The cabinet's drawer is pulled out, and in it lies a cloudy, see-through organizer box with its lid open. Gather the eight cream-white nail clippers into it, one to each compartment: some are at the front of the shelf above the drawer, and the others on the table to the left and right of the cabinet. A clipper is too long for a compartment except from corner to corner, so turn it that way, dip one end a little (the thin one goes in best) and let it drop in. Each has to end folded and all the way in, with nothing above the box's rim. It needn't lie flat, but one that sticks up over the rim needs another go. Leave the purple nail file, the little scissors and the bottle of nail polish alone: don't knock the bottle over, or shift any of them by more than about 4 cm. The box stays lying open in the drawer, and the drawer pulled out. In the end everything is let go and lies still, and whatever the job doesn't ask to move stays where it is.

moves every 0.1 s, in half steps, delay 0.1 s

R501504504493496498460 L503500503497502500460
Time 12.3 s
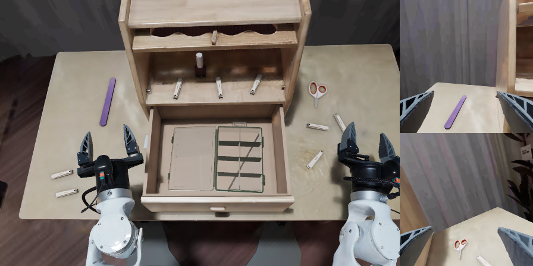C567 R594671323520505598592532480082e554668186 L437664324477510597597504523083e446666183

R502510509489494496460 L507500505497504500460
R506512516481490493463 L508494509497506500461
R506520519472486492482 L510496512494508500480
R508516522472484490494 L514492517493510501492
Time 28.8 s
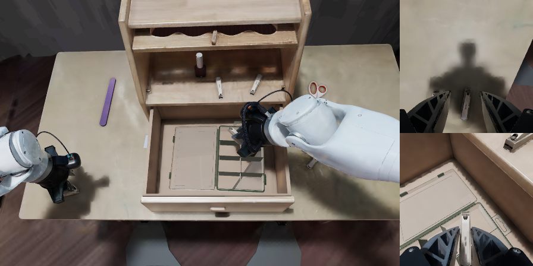C567 R515687327449582526556508583012e598596262 L401699299504600502532500405039e380589236

R486520493501498502490 L478512496498502504500
R489516496 L478512493
R490514495498498501490 L482510494498502504500
R492512497500498503490 L483508496
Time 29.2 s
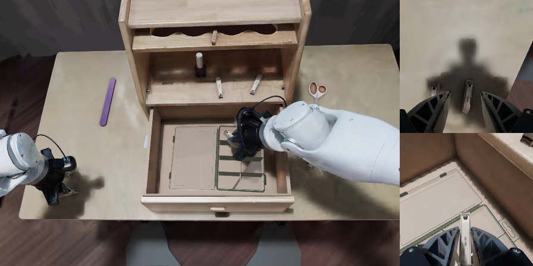C567 R513689327448581527555508583012e597598263 L398701299502600501532500405039e380590236

R493512498 L483508496498502504500
R493514495500498500490 L483508496
R492512497 L486508496498504504500
R495508497 L490506498
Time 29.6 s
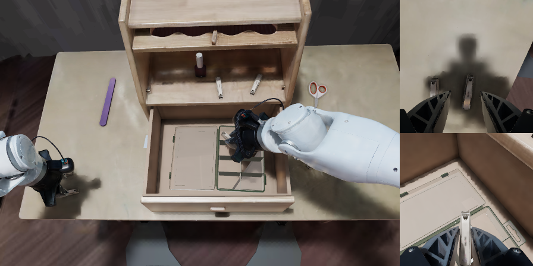C567 R511691327447581526554508584012e596599264 L395702298500600500531500405039e380590237

R499504498 L496504498
L497502500
hold
hold
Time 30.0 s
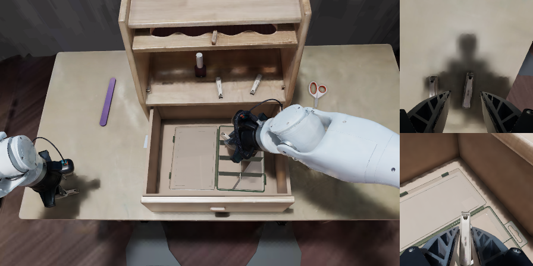C567 R511691327447581526554508584012e596600264 L395703298500600500530500405039e380590237

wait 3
R499514498 L499506498500502500485
R499528496 L497514497500506500485
R501542492 L496526495500510500491
R500544494 L495532494500512500500
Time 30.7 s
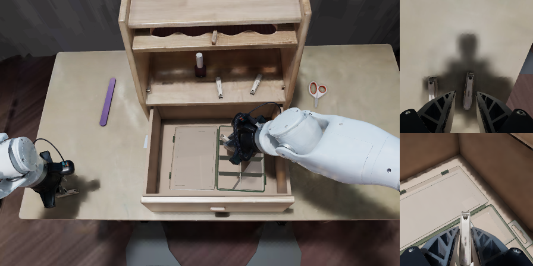C567 R511697326447581526554508584012e595602265 L394707297500600500525500403025e381590239

R502530496 L496522495500508500500
R503524497 L497516500500504500500
R502524499 L498516501500504500500
R503524497 L500518500
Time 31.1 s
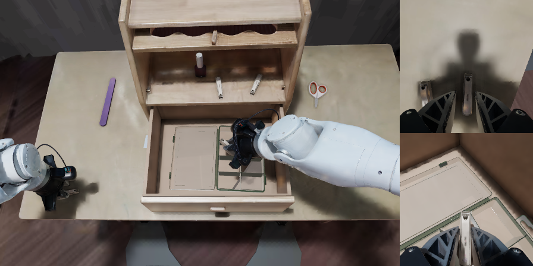C567 R511702325447581526554508584012e594604266 L394710297500600500521500402025e381591241

R503518497 L500512500500502500500
R502510496e505512496 L501510502
R502506493e508512493 L501512502
R500502494 L501514502
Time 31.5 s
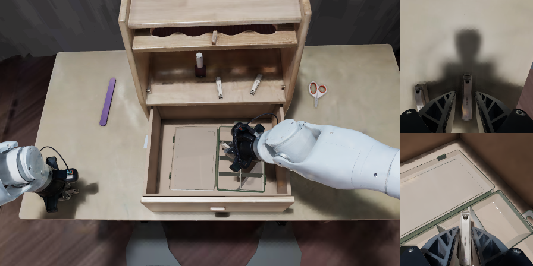C567 R511705324447581526554508584012e594606266 L393713297499600500520500402025e382592243

R503500495 L501512502
R509498498 L503508503
R507498499500500500514 L503504503502500499475
R503500500500500500506 L501500502502500499475
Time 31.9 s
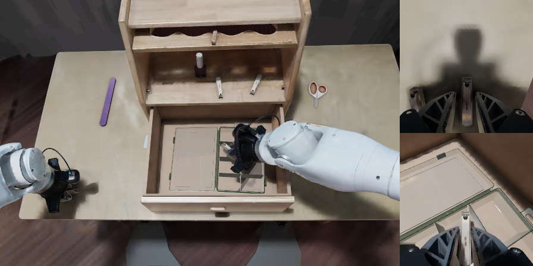C567 R512705324447581526554508584017e595606265 L394715297500600500520500402013e382592244

L501500502500500500488
L501500502500500500488
L501500502500500500488
L500500500
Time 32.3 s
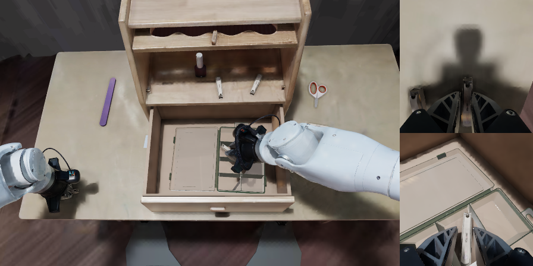C567 R512705324447581526554508584018e595606265 L394715297500600500519500402013e382592243

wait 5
R504490499 L507476499499502498490
R506480498 L513452500
R507470496 L528440502497506497490
R507466496 L541442499496510495490
R509464498 L547442499496512495490
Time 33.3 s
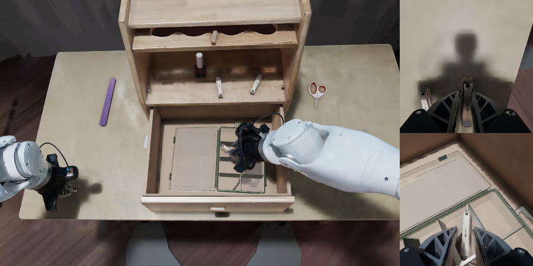C567 R515700323448581526554508584018e598603263 L400703296502600497515497401013e381589240

R504476499 L530466498497508497490
R514462501500496497512 L547460499497510497490e499494496
R527444498499494496512 L573442495493514495490e504486502
R538434507502494493507 L596432504496518493490
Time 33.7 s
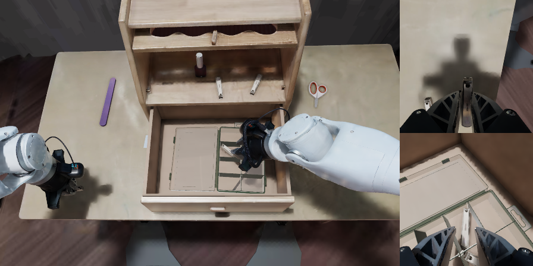C567 R519691323449583524551507586029e601599259 L411693296505600493507493400013e382585241

R543440507501494492500 L598436503495518494490
R539450508499494493500e519486476 L585450500495516494490
R538462510500494494500e514492480 L571462502496514495490
R533464511502496496500 L565468499495514497490
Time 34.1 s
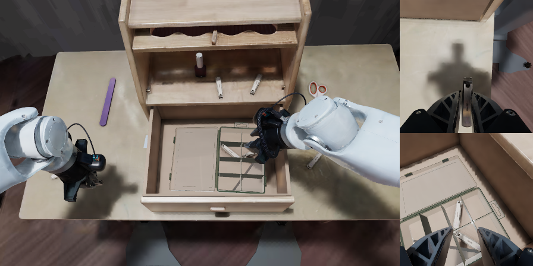C567 R528682324452585521547505588030e604595255 L428683296508599489496490401013e386581245

R521478509 L540480497496510498490
R523482509499498496500 L541482499497508497490e510498518
R535480507498494494500 L558478497495510497490e517496525
R542474514499494493500 L571472499495512497490
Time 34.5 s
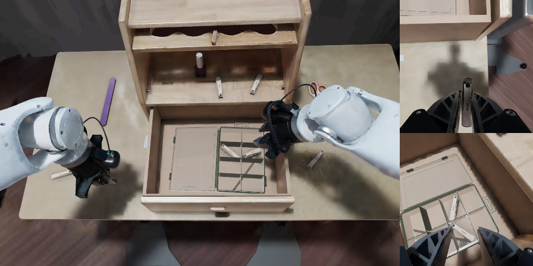C567 R534678325454587518544504590030e605592253 L439678296509599486489487401013e389579250

R528484510 L543484500497508497490
R528488510500498494500 L541488502497508497490
R538488510499494493500 L560484499495510497490
R544484515499494493500 L571480502496514495490
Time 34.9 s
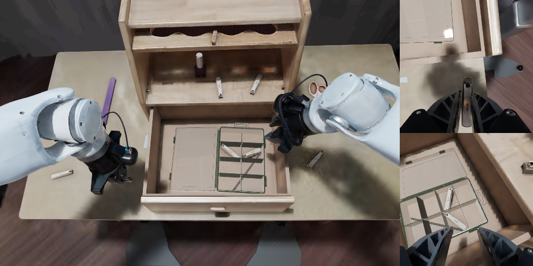C567 R541675327458589516541503591030e605590252 L450675297511598482482485403013e394577256

R529490512e503500495 L541488502497508497490
R528496510500496494500e503504497 L542492503496508498490
R536498511499494493500 L559490504495510497490
R543498516499494493500 L572488504495514494490e537508540
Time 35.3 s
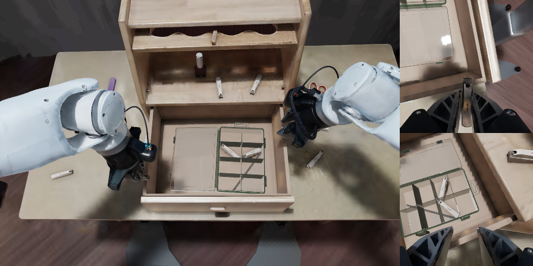C567 R547674328461591514538502593030e605590252 L460673297512597479476483404013e400576262

R528498510 L542494503496508495490e520510523
R526504512499498496500 L545498503497508497490
R535512512499494493500 L562500504496512495490
R543514516499494493500 L573500505495514494490
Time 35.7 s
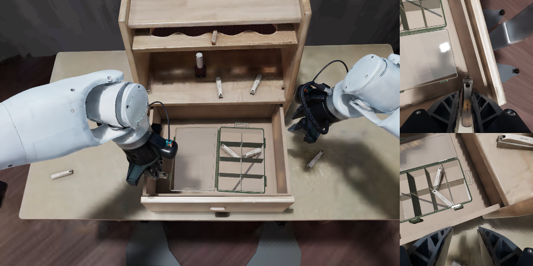C567 R555676331465593512534501594030e605589253 L473672298514596475467481408013e408577269

R526508509 L542500503496508495490
R525514510499496496500 L542504503496508495490
R530524511499494493500 L561508503493510495490
R539530514498494491500 L574510502493514495490
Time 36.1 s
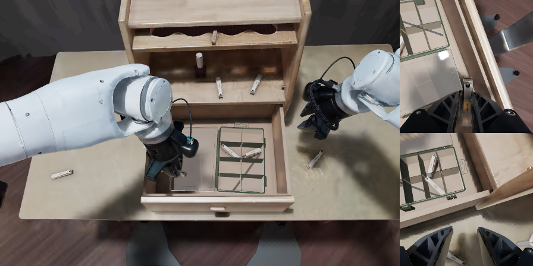C567 R562679334468594511530500595030e603589255 L485673299515594471460479411013e416579275

R522520507499496496500 L544508505497508497490e530524522
R521522509499498496500 L542512503496506495490e525528520
R526530512498496494500 L558518503495510494490
R532536512496494493500 L571522499495514494490
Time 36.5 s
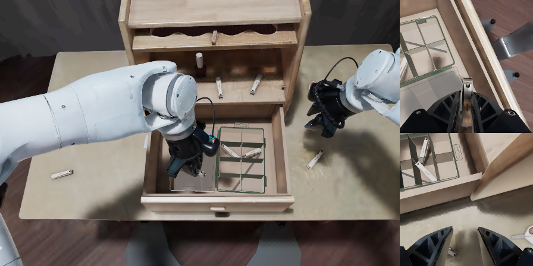C567 R567683336471595509527499596030e601591258 L496676299516593467453478415013e424584280

R519524507 L544512502496506495490
R518524508499498496500e494520511 L541516502496506495490
R522532510499496496500e489524515 L555524500495510494490
R522538513499496496500 L567530495495512494490
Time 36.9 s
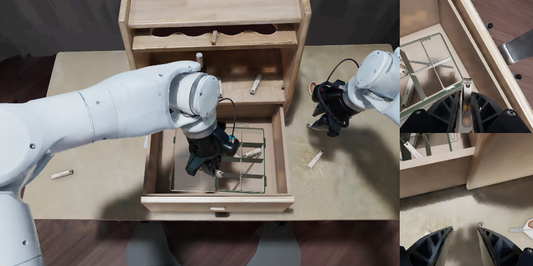C567 R571688338474596507525499597030e599593261 L505680299517591463447477418013e433588283

R513524509 L540518500496506495490
R515526508496496495500 L540518497496508495490
R522532513498494494500 L554526495496510495490
R525538513499496493500 L563530490495510494490
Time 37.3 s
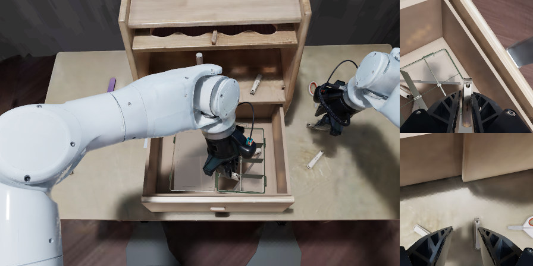C567 R575693341477597506522499598030e596596264 L515685298518590460441477423013e442594285

R517528507 L538520499496506495490
R511522506497496497500 L531514499497506497490
R512522508497496497500 L531514497499506498490
R511522509499498496500 L532516494497506497490
